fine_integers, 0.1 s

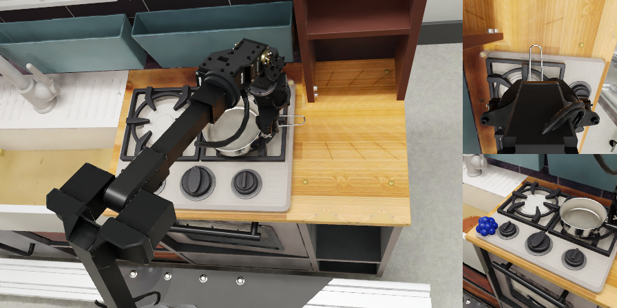R 341 -140 86, 1 -2 -100, -100 -7 -1, 41. Camera 3 -249 717, 38 23 -89, 9 -97 -22
34068,-13975,8631,22959,-21361,392,4055

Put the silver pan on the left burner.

34407,-14213,8325,22826,-21635,429,3956
